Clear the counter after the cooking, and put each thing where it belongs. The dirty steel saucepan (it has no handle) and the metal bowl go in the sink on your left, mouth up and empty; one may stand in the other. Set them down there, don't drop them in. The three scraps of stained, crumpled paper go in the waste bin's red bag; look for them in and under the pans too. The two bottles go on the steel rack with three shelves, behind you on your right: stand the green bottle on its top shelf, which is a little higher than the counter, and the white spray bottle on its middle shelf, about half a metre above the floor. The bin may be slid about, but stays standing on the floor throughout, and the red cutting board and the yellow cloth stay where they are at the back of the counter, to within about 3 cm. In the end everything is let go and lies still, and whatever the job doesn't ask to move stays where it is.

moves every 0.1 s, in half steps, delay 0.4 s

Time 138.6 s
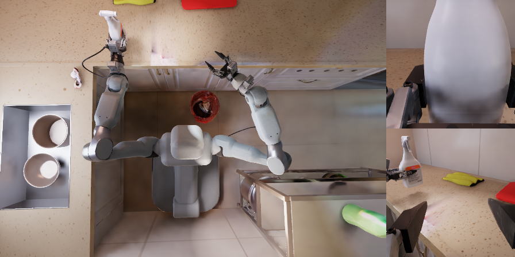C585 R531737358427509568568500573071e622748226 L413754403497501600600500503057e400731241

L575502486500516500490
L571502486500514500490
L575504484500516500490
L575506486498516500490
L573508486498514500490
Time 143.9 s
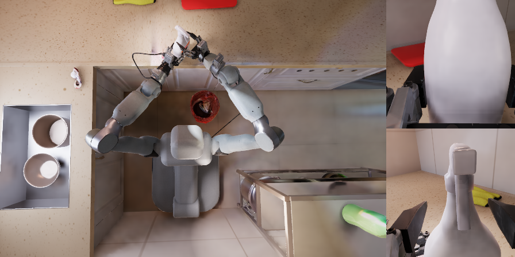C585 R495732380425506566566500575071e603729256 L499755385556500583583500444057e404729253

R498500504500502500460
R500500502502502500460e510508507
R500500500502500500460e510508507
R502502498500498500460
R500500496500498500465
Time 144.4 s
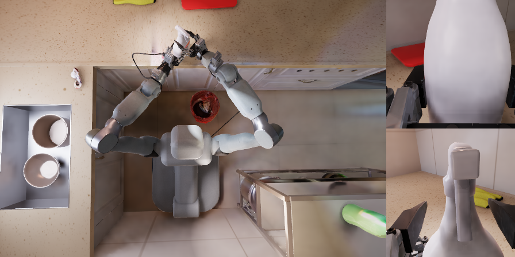C585 R493732382425506566566501575066e603729259 L499755385556500583583500444057e404729253

R500500498500500500465
R498500498500500500465
hold
hold
hold
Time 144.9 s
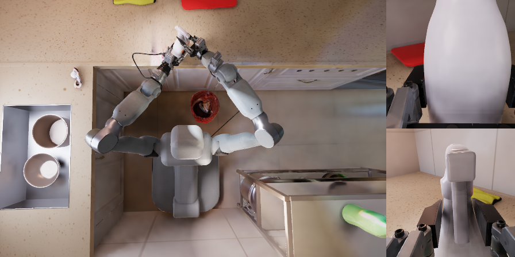C585 R493732382425505566566500575036e603730260 L499755385556500583583500444057e404729253

hold
L498500502500502500534
L498500502500502500534
L498500502500500500530
R506488504 L502510498498500502512
R506488504 L502510498
R504492504 L502508498
R504494502 L502504500
hold
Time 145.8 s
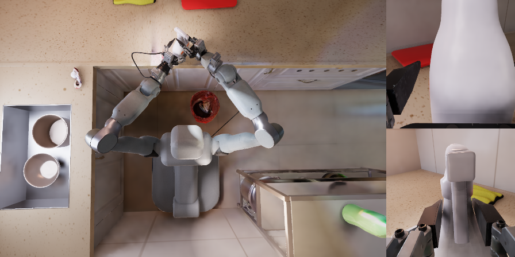C585 R492734382425506566566500575035e604730260 L499754385556499583583500444089e403729253

L483502475
L465500450
L465494448
L467492446
L463490442
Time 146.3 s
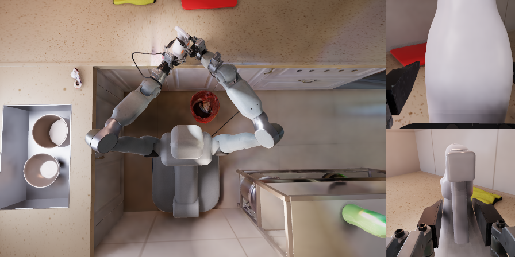C585 R493732382425505566566500575035e604730260 L498755384556500583583500444090e402730252

Re510508509 L461488438
R512498499e520514505 L461486438
R522498495498496502490 L461482438
R528498494 L461478438
R548494493500496504490 L448484457498496502485
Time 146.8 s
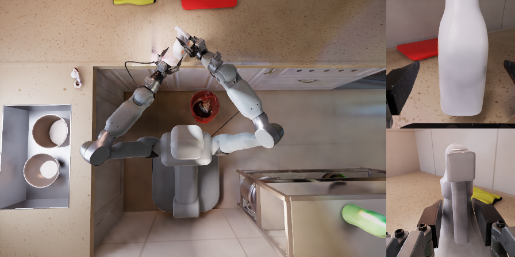C585 R493732382425505566566500575035e604730260 L489754371556501583583500444090e393737238

R569494490502496506490 L435492476492494508485
R577494488502496506490 L427490488492492508488
R573500484500496506490 L422484492494492506500
R573500482500496506490 L422490490492492506500e507520452
R573502482500494506490 L422490492492490506500e513514455
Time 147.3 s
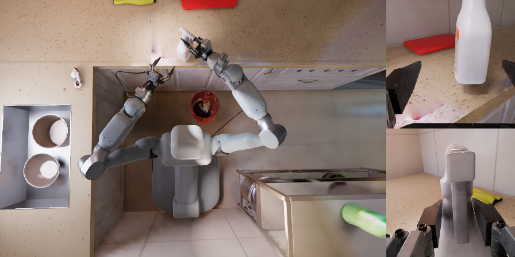C585 R501730380423503564564501577035e611735258 L479753358555505583583500445083e386749221

R573502482500494506490e551558485 L420490491494490508500
R575500484502496506490e549562485 L422492492494490506500
R573498482502496508490 L422492492492490504500
R569498480502496506490 L424494490492490504500
R575502484502496506490 L422494490494490504500e534490460
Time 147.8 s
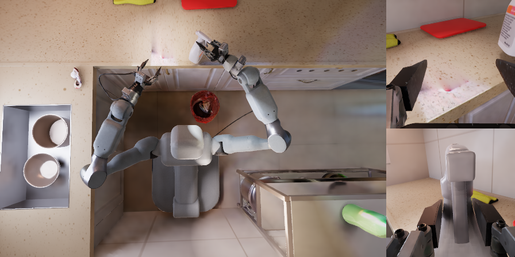C585 R520729375419498559559503581035e624748252 L459753355548517586587502451075e386754209

R575500486504498506490 L423494488494490502500e544480458
R575500486504498506490 L418498489492488502500
R573500484504498504490 L421500487492488502500
R575500486504500504490 L425498486494488502500e544478470
R575500488504500504490 L425496486494488502500e558464471
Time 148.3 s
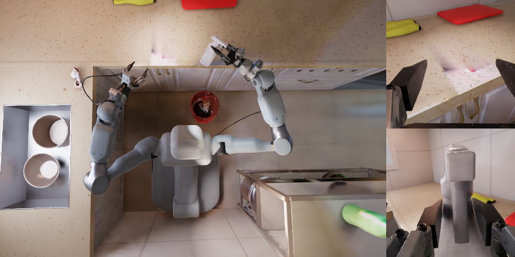C585 R536729370417493556556504583035e633760249 L443753353542525587590501456075e390756202

R575502488504500504490 L419500485492488502500
R575502488504500504490e520562497 L421506485490488501500
R575502488504502504490e518562499 L425502484492488502500e551466489
R573496486504502504490 L427498482494488500500e565454490
R571494484506502502490 L421504483492486502500
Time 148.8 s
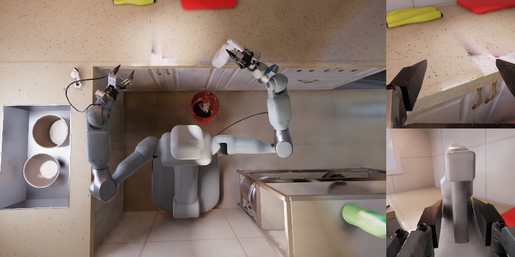C585 R554728366417487554554502584035e639774245 L425754349533532589594500465075e400751194

R573502490 L421508483490488501500
R575504490504502502490 L425504482490488499500e545462511
R575502490504504502490 L425502482490488499500e557452515
R575504490502504502490 L421506479490486501500
R573502488504504500490 L421508479490486501500
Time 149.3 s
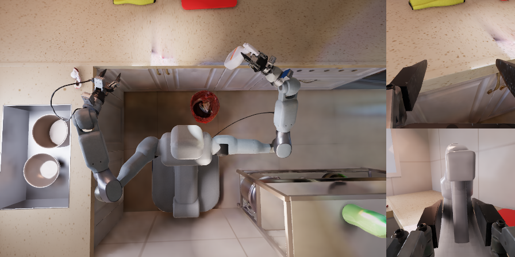C585 R573729363418484555555500583035e643788245 L407756345525540588596499474075e410745192

R573502490504506498490 L425506478490486501500e541460526
R575500490502508498490 L427504478490486501500e550450537
R573496486504508498490 L421508477486486501500
R573492484504508498490 L423510478488486501500
R573496484502508498490 L425506480488486501500e522468541
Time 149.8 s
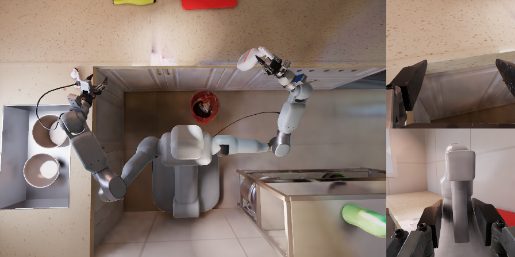C585 R593731360420482557559496581035e644798246 L388758339516548586599497484075e418737196

R573496484502510498490 L427508478486486501500e529462550
R573496486502512500490 L423508478486484503500
R573496484502512500490 L423510478486484503500
R571498482502512500490 L427512478484484503500e513470559
R571500482502514500490 L429514480482484501500e518466571
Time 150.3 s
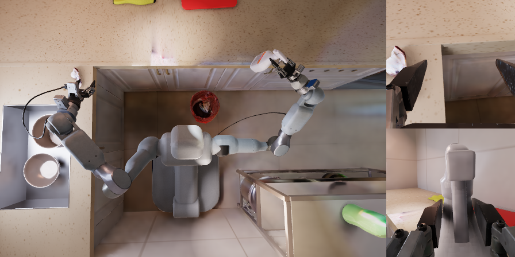C585 R611731357424483563565493576035e644804247 L370760333505559581600496496075e425728205

R571502480502514498490 L445510485486488503500
R569502478502514498490e500512500 L461506490492492504500
R569502480502516498490 L472504492494494502500e512484539
R569512482500518498490 L484504497496496500500e518484541
R569514482498518498490 L490502497
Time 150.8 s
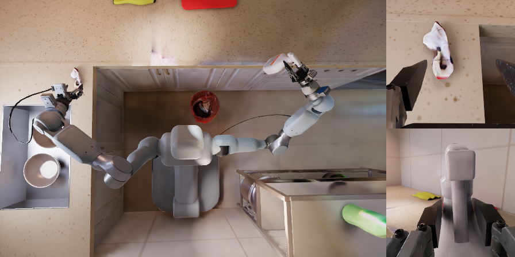C585 R628733355431484571572492568035e643809249 L355763328496568573600498508075e428722216

R565510478500516498490 L496500500
R563512478502518496490
R565518480500520498490 Le513492521
R563518478500520498490e497518488 Le517490523
R561520475500520498490e497520482 L496502498
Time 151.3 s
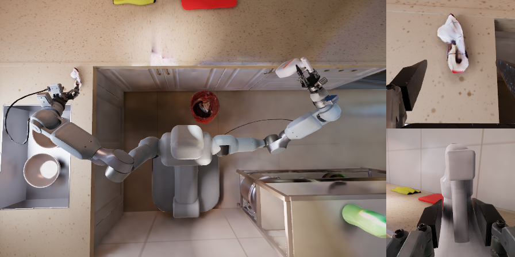C585 R646736351443486581582489556036e643813250 L350764327492571570599499512075e430720223

R563528480498524498490
R561530481500522498490
R553524477502522498490
R554528475500524498490 Le511494517
R554530473500524498490e491530473 Le511494517
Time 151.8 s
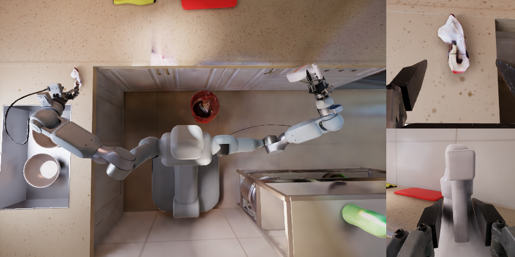C585 R664742346458487590591487540036e642819249 L350764327492571570599499512075e432719225

R552530471500524498490e492532463
R550538471498526498490
R548538471498524498490
R544534466500524498490
R544532462500528498490e482540465
